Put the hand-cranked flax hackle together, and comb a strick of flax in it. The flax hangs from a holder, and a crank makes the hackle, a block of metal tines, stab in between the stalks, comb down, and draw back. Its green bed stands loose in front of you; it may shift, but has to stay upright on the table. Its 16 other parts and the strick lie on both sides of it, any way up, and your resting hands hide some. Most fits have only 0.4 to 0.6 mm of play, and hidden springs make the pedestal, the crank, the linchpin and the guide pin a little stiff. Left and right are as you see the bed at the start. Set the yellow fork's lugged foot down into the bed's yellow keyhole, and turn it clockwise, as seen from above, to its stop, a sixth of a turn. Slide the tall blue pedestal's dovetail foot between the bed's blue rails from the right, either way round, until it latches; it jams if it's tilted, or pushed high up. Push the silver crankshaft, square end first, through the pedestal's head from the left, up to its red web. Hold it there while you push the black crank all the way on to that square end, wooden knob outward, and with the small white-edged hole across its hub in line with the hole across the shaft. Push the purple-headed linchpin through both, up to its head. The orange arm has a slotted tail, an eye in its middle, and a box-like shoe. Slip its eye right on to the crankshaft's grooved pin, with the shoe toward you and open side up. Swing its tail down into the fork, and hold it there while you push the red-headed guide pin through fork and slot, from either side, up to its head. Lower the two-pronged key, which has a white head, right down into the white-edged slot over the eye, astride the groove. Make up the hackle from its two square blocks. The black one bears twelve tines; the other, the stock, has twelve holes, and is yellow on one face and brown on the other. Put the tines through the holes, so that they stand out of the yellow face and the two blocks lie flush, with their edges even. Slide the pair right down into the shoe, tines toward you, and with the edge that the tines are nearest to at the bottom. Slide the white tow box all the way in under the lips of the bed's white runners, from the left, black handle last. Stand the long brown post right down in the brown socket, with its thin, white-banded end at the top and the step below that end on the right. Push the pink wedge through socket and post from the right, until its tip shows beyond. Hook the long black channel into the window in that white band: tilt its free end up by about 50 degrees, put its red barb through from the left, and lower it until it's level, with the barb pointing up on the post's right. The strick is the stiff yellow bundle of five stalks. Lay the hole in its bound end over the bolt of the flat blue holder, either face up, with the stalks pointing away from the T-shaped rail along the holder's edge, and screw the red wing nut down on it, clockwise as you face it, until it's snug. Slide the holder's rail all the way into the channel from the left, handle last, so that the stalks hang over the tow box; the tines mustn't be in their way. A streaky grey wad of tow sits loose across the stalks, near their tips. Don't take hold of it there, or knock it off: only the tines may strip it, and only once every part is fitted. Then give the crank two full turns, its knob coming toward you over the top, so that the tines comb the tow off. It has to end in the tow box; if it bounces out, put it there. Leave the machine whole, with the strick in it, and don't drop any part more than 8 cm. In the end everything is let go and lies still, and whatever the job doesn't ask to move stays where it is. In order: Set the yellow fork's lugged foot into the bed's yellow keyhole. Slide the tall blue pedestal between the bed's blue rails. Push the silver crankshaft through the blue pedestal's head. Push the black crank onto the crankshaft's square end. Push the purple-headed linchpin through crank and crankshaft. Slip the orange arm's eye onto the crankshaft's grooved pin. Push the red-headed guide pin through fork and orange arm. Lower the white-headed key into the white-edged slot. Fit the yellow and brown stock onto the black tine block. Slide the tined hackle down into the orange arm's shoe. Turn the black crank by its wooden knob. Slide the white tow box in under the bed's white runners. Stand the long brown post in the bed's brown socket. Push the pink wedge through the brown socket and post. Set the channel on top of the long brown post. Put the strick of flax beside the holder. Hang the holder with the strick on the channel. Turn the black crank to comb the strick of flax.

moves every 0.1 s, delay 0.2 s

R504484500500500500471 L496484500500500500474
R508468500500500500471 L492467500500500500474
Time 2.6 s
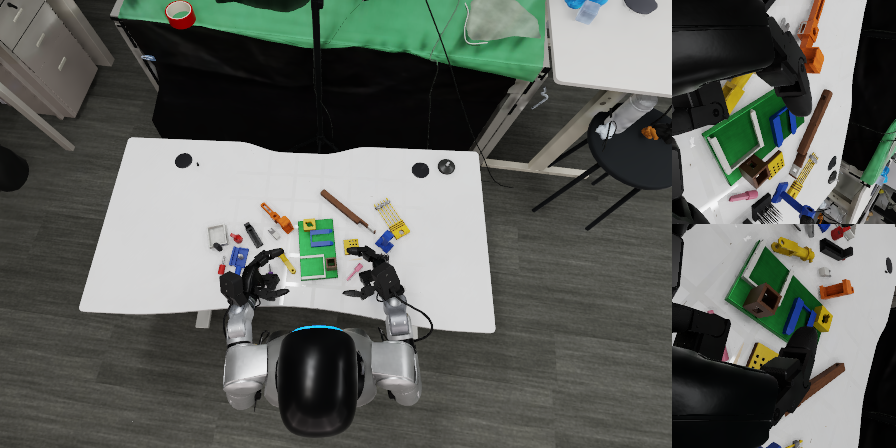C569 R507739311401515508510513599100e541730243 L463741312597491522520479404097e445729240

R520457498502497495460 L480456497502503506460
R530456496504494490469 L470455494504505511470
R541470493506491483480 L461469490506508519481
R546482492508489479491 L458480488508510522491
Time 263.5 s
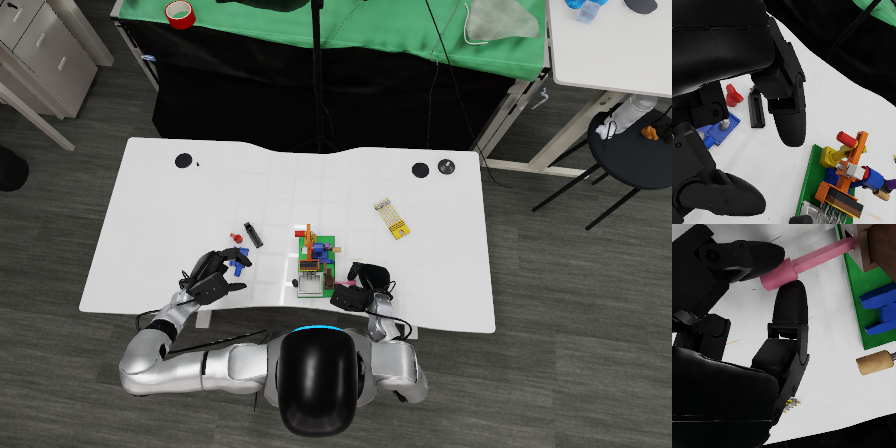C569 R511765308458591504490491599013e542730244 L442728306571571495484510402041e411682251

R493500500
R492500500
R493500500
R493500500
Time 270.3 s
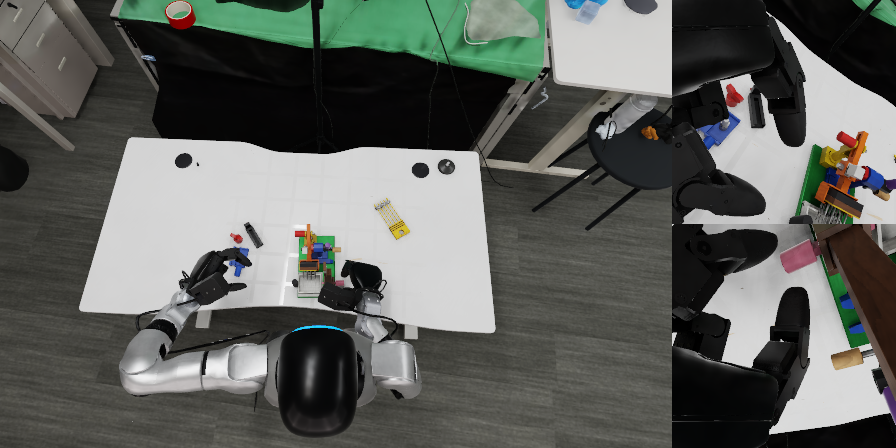C569 R507761308464593503491493599028e539731246 L442728306571571495484510402041e411682251

R501500499500500500505
hold
hold
hold
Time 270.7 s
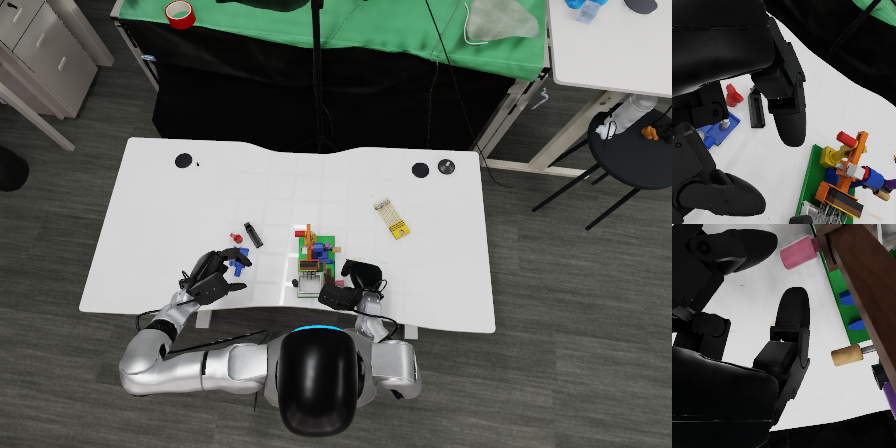C569 R507760308464593504491492599028e539731246 L442728306571571495484510402041e411683251

hold
L499509509504503509500
L499519519509507519500
L497527524511509526500
L495531523511509529500
L494531523511508530500
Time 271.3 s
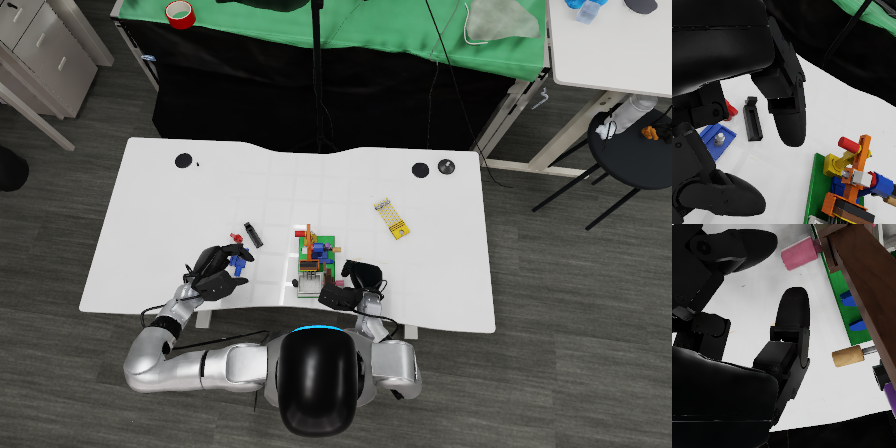C569 R507760308464593504491492599028e539731246 L443732312559581499475516404041e411689254

L494530524511508530500
L494529525512508530496
L494529525512509530500
L494529525513509529500
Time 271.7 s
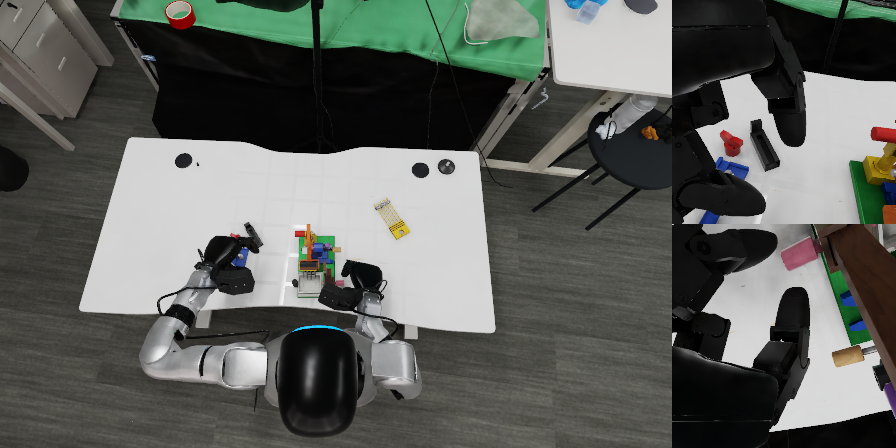C569 R507760308464593504491492599028e539731246 L442742320528596506459518410041e413698260

L495528526513509529500
L495527526513509529500
L495526526513510529500
L495526526513510529500
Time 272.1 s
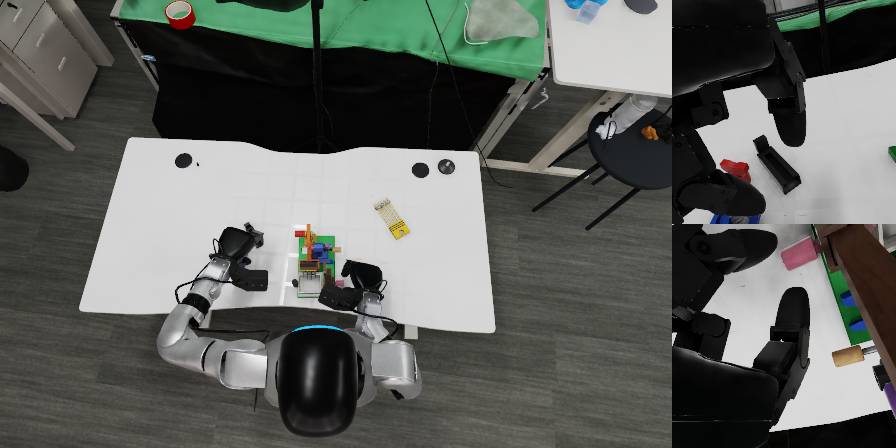C569 R507760308464593504491492599028e539731246 L442753329497598519443514419041e418705267

L495525527514510529500
L495521524512508526495
L494518521511507523495
L495509514507505515500
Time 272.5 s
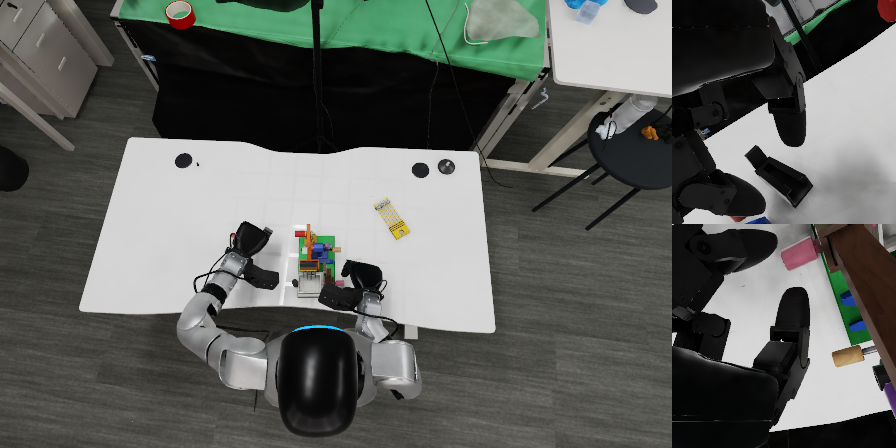C569 R507760308464593504491492599028e539731246 L441762338470589535431505428041e424710274

L497502508504503508500
L500497504502502502500
L504496504
L504496504
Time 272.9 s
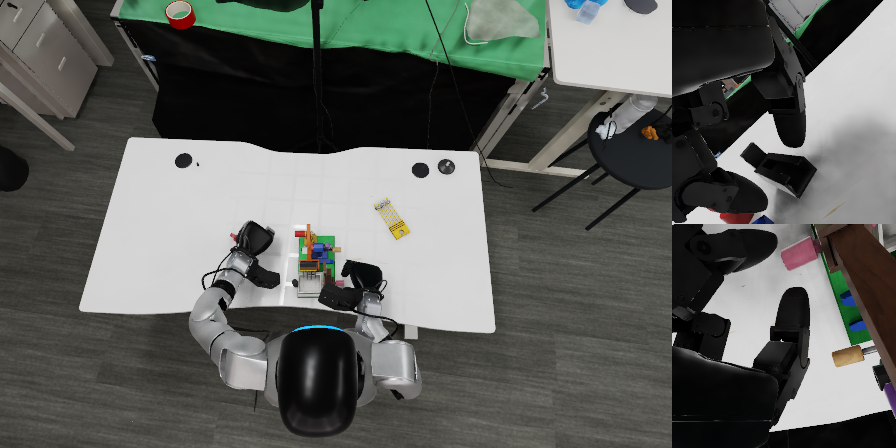C569 R507760308464593504491492599028e539731246 L439766340460583540429499430038e428713277

L504496504
L503497503
L503498501
L502499501
